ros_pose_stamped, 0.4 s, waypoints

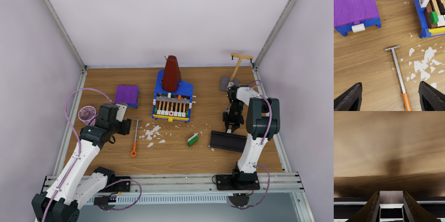R 262 -308 33, -41 6 -91, -21 -98 3, 22. L 251 226 182, 61 -18 -77, -28 -96 0, 60. Camera -146 26 968, 50 0 -87, -1 -100 -1
right_pose: {position: {x: 0.2620, y: -0.3078, z: 0.0331}, orientation: {x: -0.971, y: 0.107, z: 0.214, w: 0.007}}
right_gripper: {position: 0.0219}
left_pose: {position: {x: 0.2509, y: 0.2263, z: 0.1819}, orientation: {x: 0.932, y: -0.135, z: 0.333, w: 0.048}}
left_gripper: {position: 0.0599}

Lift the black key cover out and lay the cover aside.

right_pose: {position: {x: 0.2424, y: -0.3003, z: 0.0178}, orientation: {x: -0.959, y: 0.118, z: 0.257, w: 0.028}}
right_gripper: {position: 0.0000}
left_pose: {position: {x: 0.2502, y: 0.2267, z: 0.1813}, orientation: {x: 0.933, y: -0.134, z: 0.331, w: 0.048}}
left_gripper: {position: 0.0598}
